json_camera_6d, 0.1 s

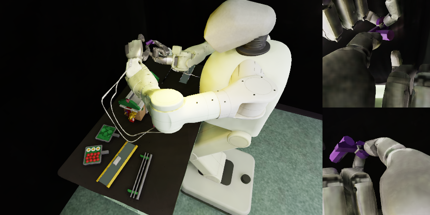R -62 -369 948, -55 -82 -14, 80 -57 20, 6, tips -27 -90 193, -24 -99 193, -15 -76 100, 4 -80 92, 22 -87 79. L -85 -338 894, 30 -46 83, -53 -81 -26, 27, tips -33 86 194, -32 120 193, -12 79 98, 5 80 91, 24 86 80. Camera 863, 0 -65 -76
{"right": {"position": [-0.062, -0.369, 0.948], "rotation": [0.249, 0.004, -0.969, 0.799, -0.566, 0.203], "gripper": 0.006, "thumb": [-0.027, -0.090, 0.193], "index": [-0.024, -0.099, 0.193], "middle": [-0.015, -0.076, 0.100], "ring": [0.004, -0.080, 0.092], "little": [0.022, -0.087, 0.079]}, "left": {"position": [-0.085, -0.338, 0.894], "rotation": [-0.794, 0.358, 0.491, -0.526, -0.810, -0.260], "gripper": 0.027, "thumb": [-0.033, 0.086, 0.194], "index": [-0.032, 0.120, 0.193], "middle": [-0.012, 0.079, 0.098], "ring": [0.005, 0.080, 0.091], "little": [0.024, 0.086, 0.080]}}

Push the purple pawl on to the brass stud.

{"right": {"position": [-0.062, -0.369, 0.948], "rotation": [0.247, 0.002, -0.969, 0.800, -0.565, 0.203], "gripper": 0.000, "thumb": [-0.027, -0.090, 0.193], "index": [-0.024, -0.099, 0.193], "middle": [-0.015, -0.076, 0.100], "ring": [0.004, -0.080, 0.092], "little": [0.022, -0.087, 0.079]}, "left": {"position": [-0.084, -0.340, 0.901], "rotation": [-0.789, 0.359, 0.498, -0.532, -0.805, -0.263], "gripper": 0.028, "thumb": [-0.033, 0.087, 0.194], "index": [-0.032, 0.119, 0.193], "middle": [-0.012, 0.079, 0.098], "ring": [0.005, 0.080, 0.091], "little": [0.024, 0.086, 0.080]}}
